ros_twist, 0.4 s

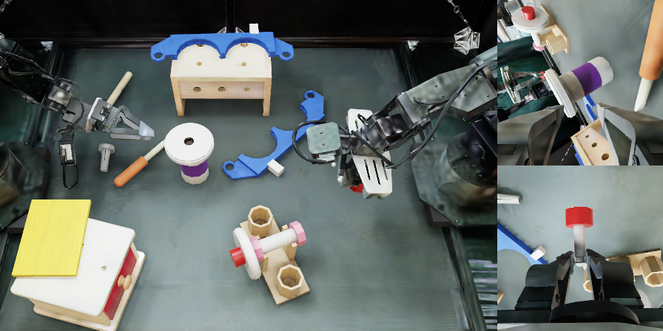R -53 -200 135, 9 27 -96, -99 -7 -11, 11. L 71 161 101, -23 -88 -41, 47 27 -84, 38. Camera -500 -11 857, 55 -3 -84, -2 -100 2

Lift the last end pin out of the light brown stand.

right_twist: {linear: {x: 0.081, y: -0.049, z: -0.088}, angular: {x: -0.64, y: -0.01, z: 0.17}}
right_gripper: {position: 0.000}
left_twist: {linear: {x: 0.022, y: -0.032, z: 0.000}, angular: {x: -0.18, y: 0.62, z: -0.31}}
left_gripper: {position: 0.040}
